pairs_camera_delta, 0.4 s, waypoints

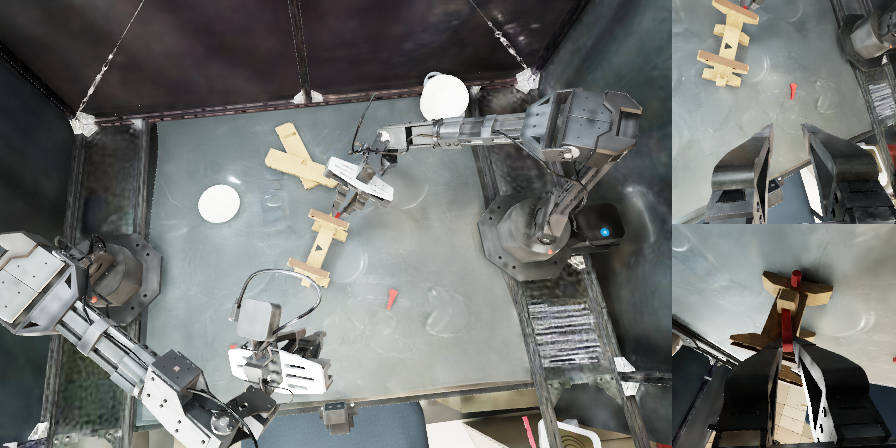R 6 -24 885, -45 61 66, 88 43 20, 8. L -41 175 637, 41 -28 87, 90 1 -43, 25. Camera 923, -2 -31 -95

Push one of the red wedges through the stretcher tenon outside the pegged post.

R: position x=-6 y=+0 z=+5 rotation rx=-3.7 ry=+9.6 rz=-3.4 grip=-8 | L: position x=+0 y=+0 z=+0 rotation rx=+0.0 ry=+0.0 rz=-0.1 grip=+1
